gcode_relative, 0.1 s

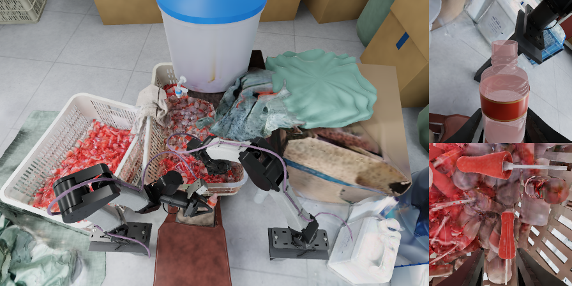R 288 -51 338, 20 -36 -91, 25 -88 40, 25. L 89 9 431, -11 -90 -41, -79 -17 59, 29. Camera -164 -1 1324, 50 0 -86, 3 -100 2

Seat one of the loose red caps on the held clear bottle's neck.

T1 G91 G1 X-0.1 Y-0.4 Z0.2 A0.0 B0.1 C0.2 S24.9
T2 G91 G1 X0.0 Y0.0 Z0.0 A0.0 B0.0 C0.0 S0.0
